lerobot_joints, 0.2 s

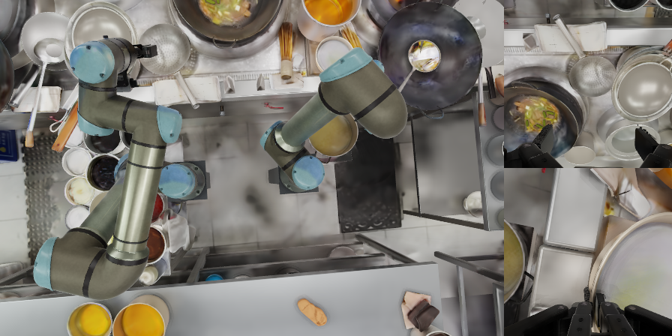R joints 37 -66 136 -168 -74 28, 429 -455 106, 30 6 -95, 94 17 31, 6. L joints 72 -126 112 -104 -82 -14, 379 288 574, 47 1 -88, 1 100 1, 87. Camera -13 9 1470, 4 -4 -100, -6 -100 4
{"right_j1.pos": 36.9, "right_j2.pos": -65.8, "right_j3.pos": 136.1, "right_j4.pos": -168.5, "right_j5.pos": -74.5, "right_j6.pos": 28.5, "right_grip.pos": 7, "left_j1.pos": 72.4, "left_j2.pos": -125.6, "left_j3.pos": 112.1, "left_j4.pos": -103.8, "left_j5.pos": -82.2, "left_j6.pos": -14.3, "left_grip.pos": 99}

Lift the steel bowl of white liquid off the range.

{"right_j1.pos": 36.3, "right_j2.pos": -67.7, "right_j3.pos": 136.6, "right_j4.pos": -166.8, "right_j5.pos": -74.4, "right_j6.pos": 27.8, "right_grip.pos": 0, "left_j1.pos": 70.1, "left_j2.pos": -125.0, "left_j3.pos": 112.0, "left_j4.pos": -103.2, "left_j5.pos": -82.5, "left_j6.pos": -15.7, "left_grip.pos": 99}
